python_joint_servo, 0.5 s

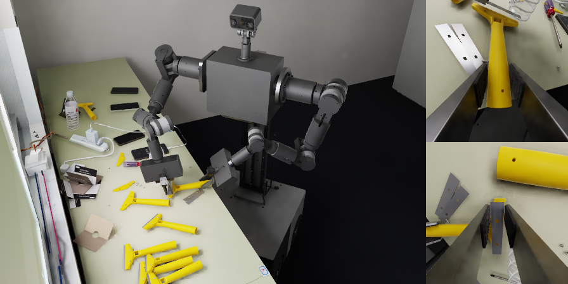R joints 154 -95 36 63 57 -101 -153, 493 -156 35, -7 18 -98, 46 -87 -19, 18. L joints -84 -103 158 -111 8 73 -16, 372 -52 23, 28 -67 -69, -77 -59 26, 27. Torso joints 500. Base. Camera 1701 625 1258, -75 -35 -56, -43 90 0
right.servo_j([2.681, -1.657, 0.634, 1.093, 0.994, -1.767, -2.677])
right.gripper.move(0.018)
left.servo_j([-1.468, -1.797, 2.760, -1.930, 0.143, 1.282, -0.285])
left.gripper.move(0.027)
torso.move(0.500)
base.move(0.000, 0.000, 0.000)

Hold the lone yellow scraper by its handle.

right.servo_j([2.675, -1.661, 0.628, 1.086, 0.990, -1.757, -2.679])
right.gripper.move(0.014)
left.gripper.move(0.015)
